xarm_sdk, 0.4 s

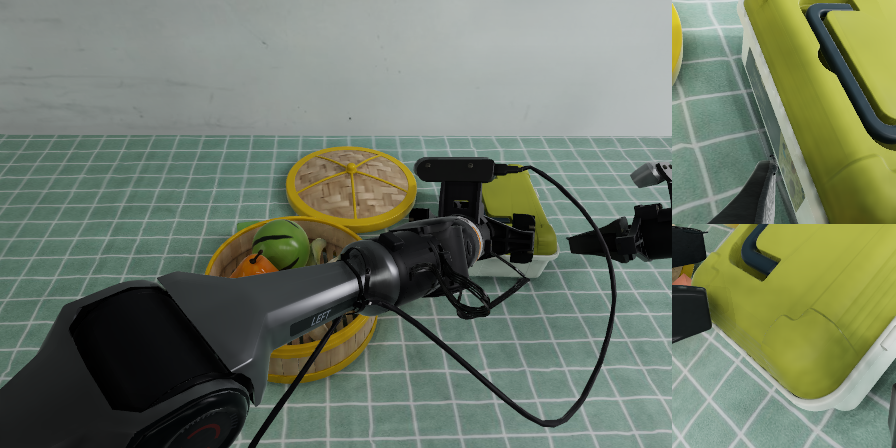R 468 -309 58, 41 71 -57, 61 -68 -41, 0. L 466 -165 89, 71 -46 -53, -38 -89 25, 92. Camera 14 27 513, 74 -2 -68, -2 -100 1
right.set_servo_cartesian([468.4, -308.6, 58.3, -144.1, -45.2, 14.5])
right.set_gripper_position(0)
left.set_servo_cartesian([465.6, -165.0, 89.1, 154.8, -54.0, -2.4])
left.set_gripper_position(785)

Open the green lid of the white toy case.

right.set_servo_cartesian([476.6, -303.5, 61.6, -146.8, -43.0, 16.0])
left.set_servo_cartesian([462.0, -178.0, 89.4, 155.0, -54.2, -0.3])
left.set_gripper_position(782)
